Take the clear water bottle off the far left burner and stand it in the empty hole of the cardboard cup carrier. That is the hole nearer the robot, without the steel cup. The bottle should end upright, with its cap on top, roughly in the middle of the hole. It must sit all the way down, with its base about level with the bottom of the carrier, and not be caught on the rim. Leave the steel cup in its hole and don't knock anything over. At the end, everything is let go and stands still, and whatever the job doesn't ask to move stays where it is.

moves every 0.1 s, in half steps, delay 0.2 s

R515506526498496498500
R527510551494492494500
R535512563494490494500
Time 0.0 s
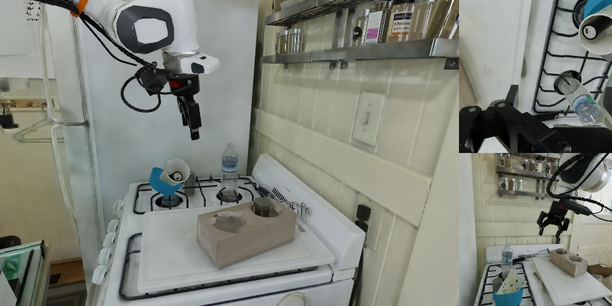C517 R475543428508597524462480590087e377451344

R548516579492488492500
R556518585490488492500
R562518593490486490500
R554514579492490492500
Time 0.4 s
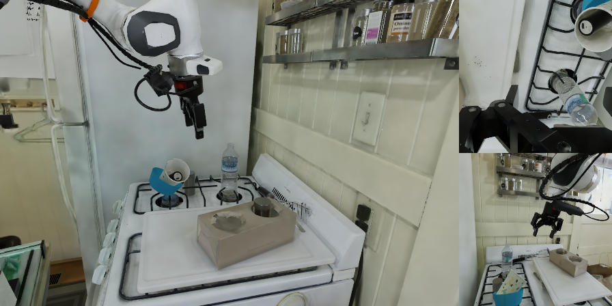C517 R478545437509597522455484588087e383452349

R554514581492490492500
R556514581492490490500
R560514589490490490500
R552512577492492492500
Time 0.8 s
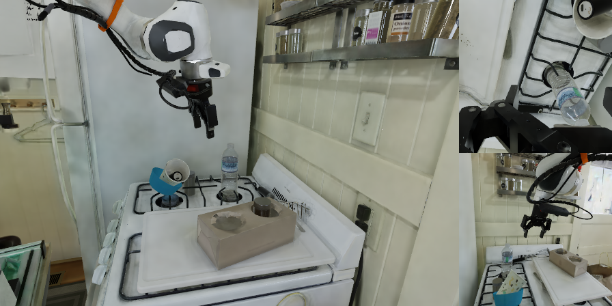C517 R484548448511598518449490585087e393453357

R552514581492492492500
R554514581492490492500
R554512585490490492500
R548510573490492494500
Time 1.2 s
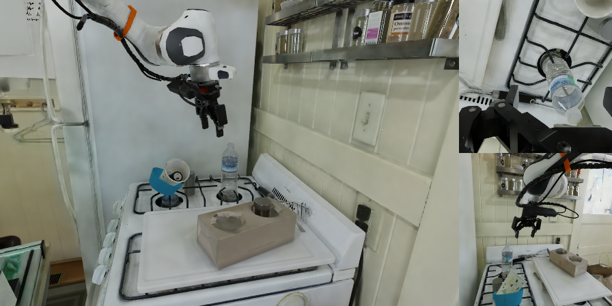C517 R490550459514598516443495582087e402456364

R541510565492496496500
R539508555494500498500
R535506547
R531504539
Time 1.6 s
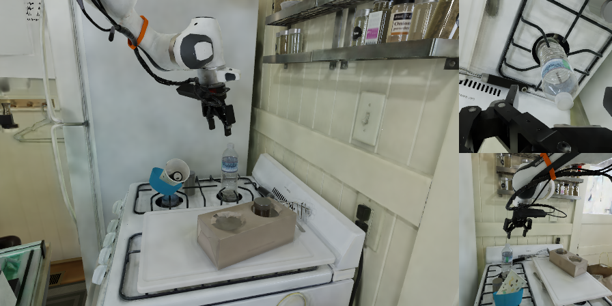C517 R495552469516598514439498579087e409461371

R525502533
R521500528
R518500524
R516500520
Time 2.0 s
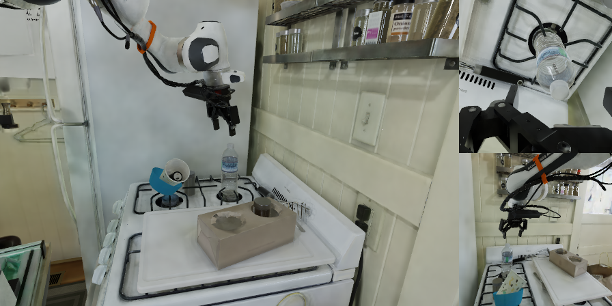C517 R498553474516598514439498579087e413464375

R516500518
R516500518
R514500514
R510498508
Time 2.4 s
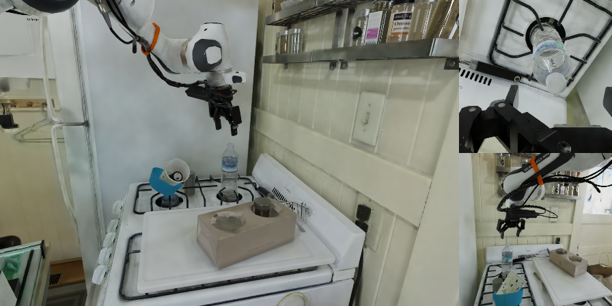C517 R500554477516598514439498579087e415466377

R508498502
R506496500
R506496498
R506496498
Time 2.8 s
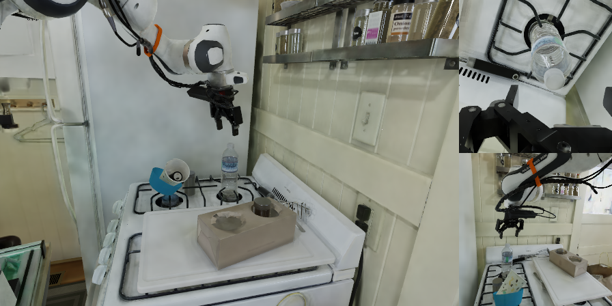C517 R501554479516598514439498579087e416467378

R504496500
hold
hold
hold
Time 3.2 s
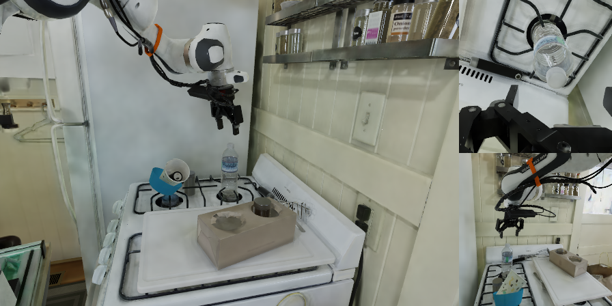C517 R501554478517598512440500580087e416467378

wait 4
R502518502
R504532506
R504534506
R506536508
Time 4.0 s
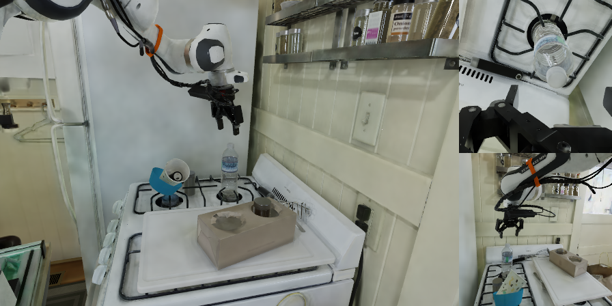C517 R501555478516598512440500580087e417468379

R508532512
R510528514
R510522514504500496500
R510518512504500496500
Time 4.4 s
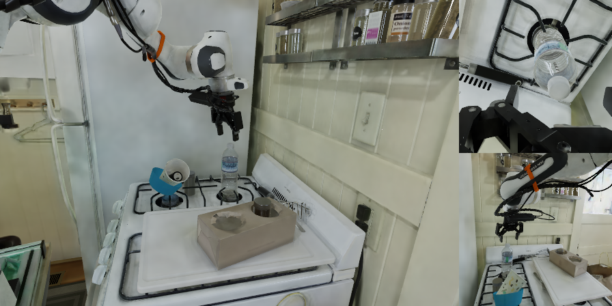C517 R501560478515598510440501580087e418469380

R510518512504500496500
R510518512506500496500
R510516512506500496500
R510516510506500496500
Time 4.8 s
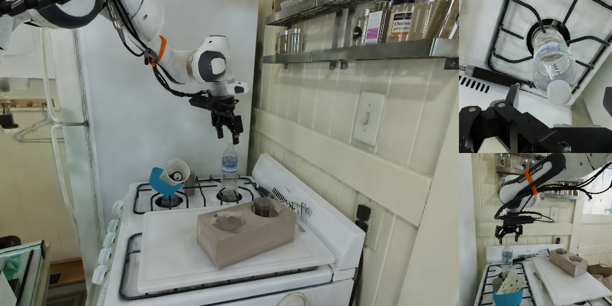C517 R502563479515598510440501580087e419470381

R510512508
R508510506
R508506504504500496460
R508502504504500496460
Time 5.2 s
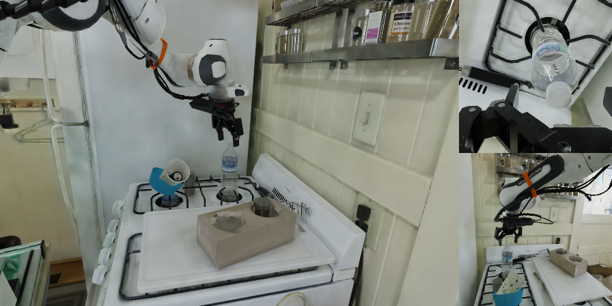C517 R502565480515598511440500580087e420471382

R508502504504500496460
R508502504504500496460
R506502502502500498460
R504504498502500498460
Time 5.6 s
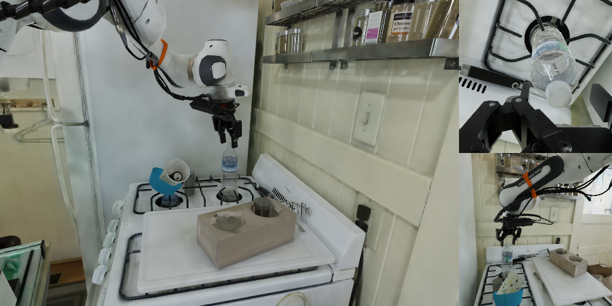C517 R503565481516598512440500580055e420471382

R500502498500500498460
R498502498500500500465
R496500498500500500474
R496500496500500500474
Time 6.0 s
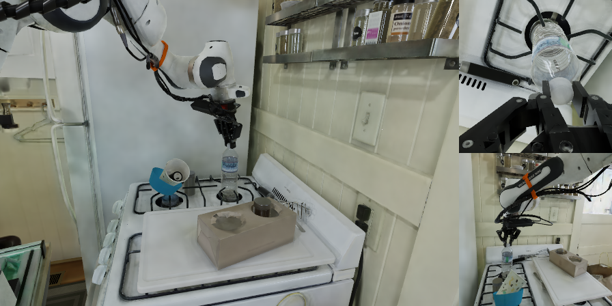C517 R503565481517598512440500580027e420471382

R496500496500500500474
R496500496
R496500496
R496500496
R496500496
R498500496
hold
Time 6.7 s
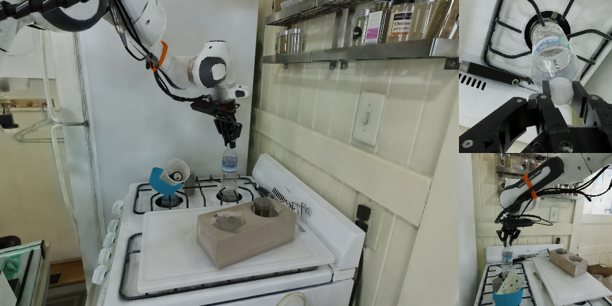C517 R503565481517598513440500580027e420471382

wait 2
R500468498
R500436500
R498390498
R498350496
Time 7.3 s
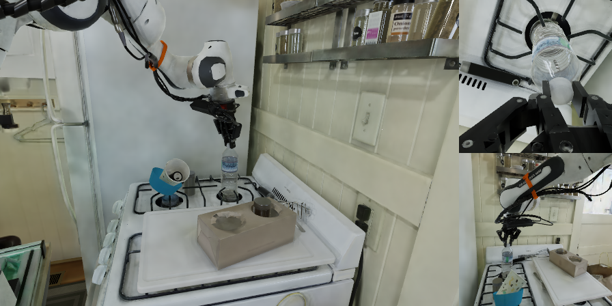C517 R503564480518598513440500580027e419470381

R496328484
R493324472
R491344442500496506490
R492366414500494506490
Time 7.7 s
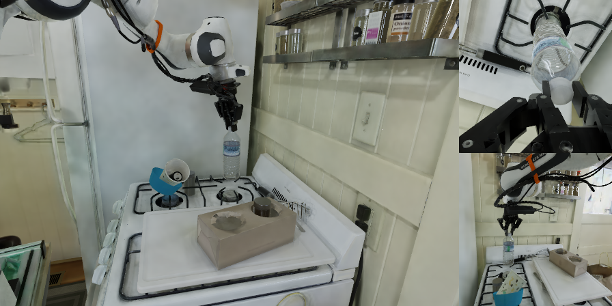C517 R503543478520597512442502581027e415466377

R494408400500494506490
R492442394500494506490
R486470396500492506490
R482486420500492506490
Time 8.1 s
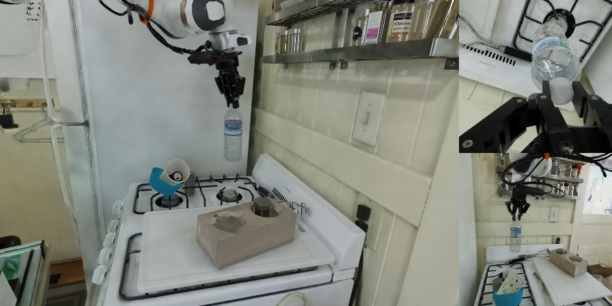C517 R504526465520597512443502582027e409461370

R480492422500492506490
R482494420502492504490
R484496412504492504490
R489494430504492502490
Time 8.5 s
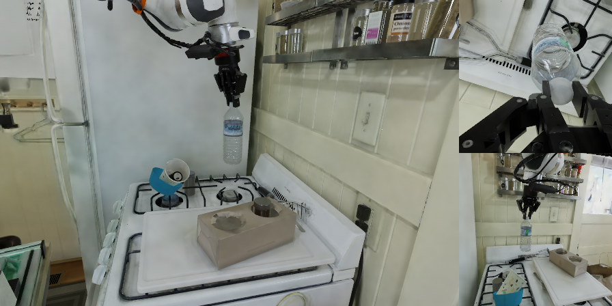C517 R503525452518598510443502582027e403457363

R489492428506492500490
R488492426506492500490
R490494418506492500490
R493492434506492500490
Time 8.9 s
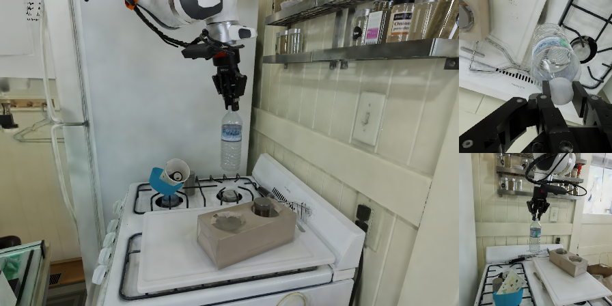C517 R502526439517598509443502582027e398454358

R493492432506492498490
R493492430506492498490
R492492422506492498490
R495490438506492498490
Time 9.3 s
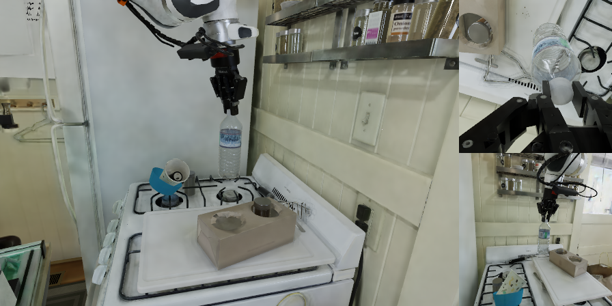C517 R502527427517598509443502582027e392452352

R495490434506492498490
R495490432506492498490
R496490424506492498490
R499488440506492498490
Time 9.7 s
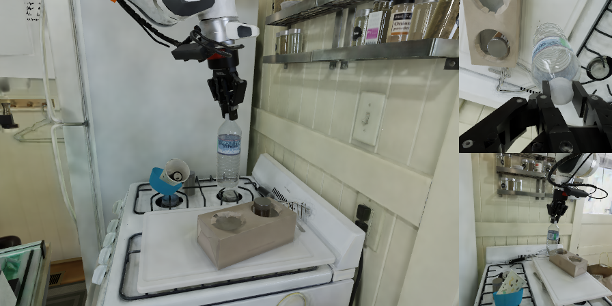C517 R501528414516598509443502582027e387451348

R499488436506492498490
R499488434506492498490
R501488428506492496490
R501486440506492496490
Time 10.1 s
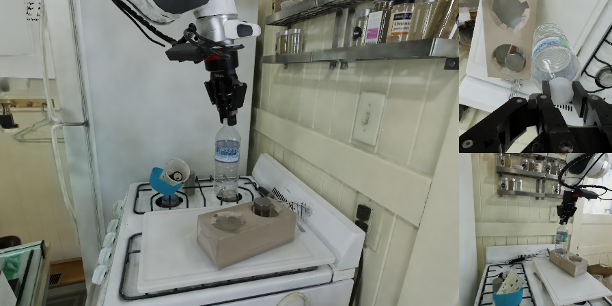C517 R500529402516598510443501582026e382451344

R501486446504492496490
R501484458504492496490
R503484464504492496490
R507484468504492496490
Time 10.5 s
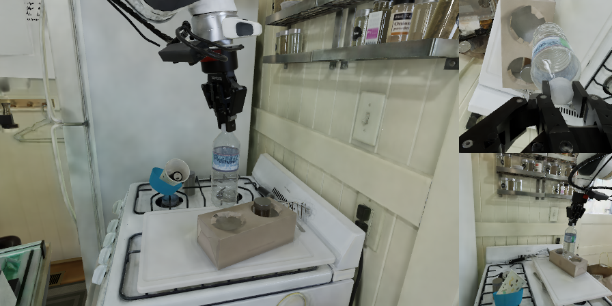C517 R499530391515598510443501582026e378451341

R507484474504492496490
R510482480504492496490
R510482486504492496490
R512482488504492496490
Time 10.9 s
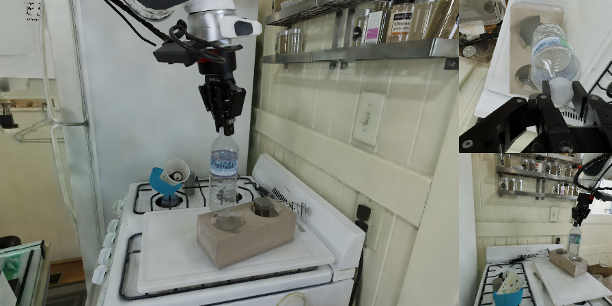C517 R499530386515598510443500582026e376451339

R512482488504492496490
R512482488504492496490
R512480492504492496490
R512480498502492496490
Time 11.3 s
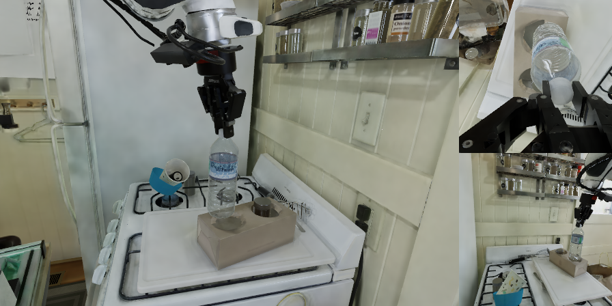C517 R498531383515598511443500582026e375452339

R512478504502492496490
R512480506502492496490
R512480506502492496490
R512480506502494496490
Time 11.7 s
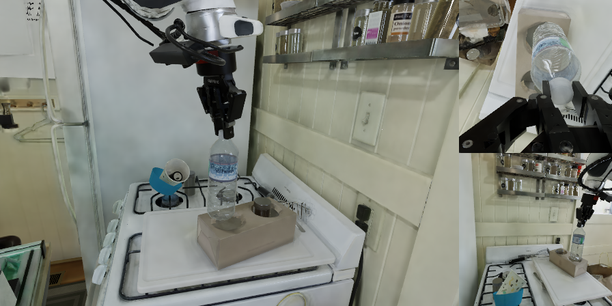C517 R498531382515598511443500582026e375452338

R512480506502494496490
R510484506
R508488506
R504496506
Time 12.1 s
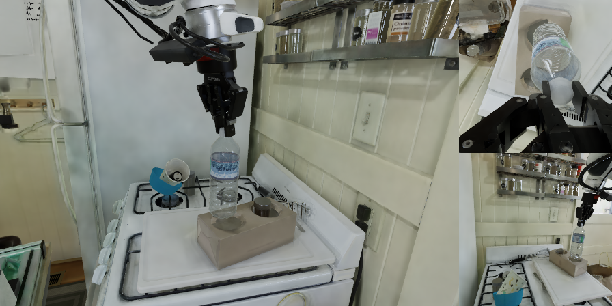C517 R499529382517598512440500580026e374452338

R502500504
hold
hold
R502504500
